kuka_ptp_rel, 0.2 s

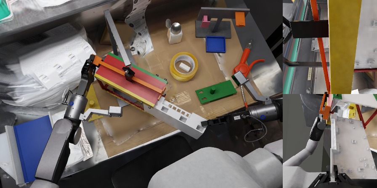R joints 29 113 -96 -128 112 10 57, 168 -174 200, 33 93 -16, 5 -19 -98, 7. L joints -39 45 68 -90 33 -4 15, 543 35 185, 71 -70 -1, -4 -3 -100, 20. Camera 135 75 1077, 24 -13 -96, -49 -87 0

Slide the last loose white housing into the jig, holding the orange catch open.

R: PTP_REL {A1 1.54, A2 -3.72, A3 2.76, A4 0.03, A5 3.64, A6 1.72, A7 -4.89}
R: GRIP(0.0)
L: GRIP(0.0)
